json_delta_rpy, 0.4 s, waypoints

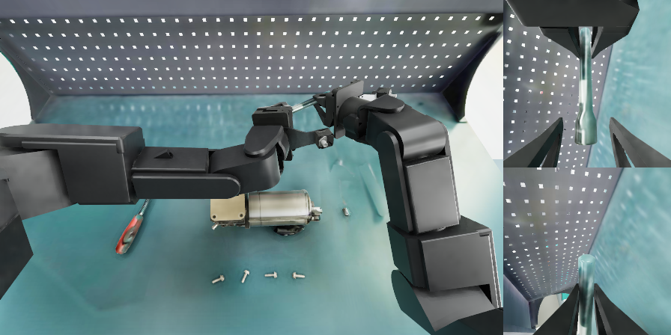R 603 -127 218, 79 43 -42, -37 -20 -91, 15. L 554 -43 220, 90 -32 -30, -37 -19 -91, 48. Base. Camera 217 26 578, 51 0 -86, -1 -100 0

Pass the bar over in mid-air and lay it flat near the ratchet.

{"right": {"rotation": {"roll": -0.2, "pitch": 1.0, "yaw": 0.2}, "grip": 0.00}, "left": {"position": {"x": 8.5, "y": -1.7, "z": -2.6}, "rotation": {"roll": 0.2, "pitch": -0.1, "yaw": 0.3}, "grip": 0.47}}
